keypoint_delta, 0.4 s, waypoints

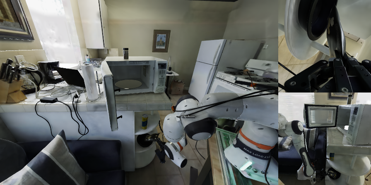R 187 835 701, -39 35 85, -46 -88 15, 6. Camera 982, 1 41 91, 100 -2 0

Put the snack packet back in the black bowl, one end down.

R485541509499494502504504500
